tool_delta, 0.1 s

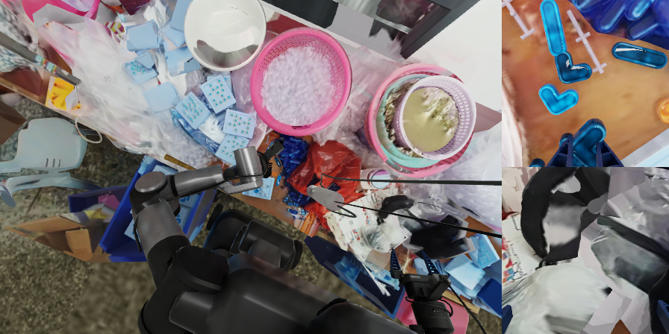R 562 840 -258, 8 60 80, 100 -2 -9, 101. L 40 936 77, 18 97 18, 68 1 -73, 14. Camera 993, 0 100 6, 100 0 0

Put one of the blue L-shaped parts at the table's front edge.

L501501497500500500486
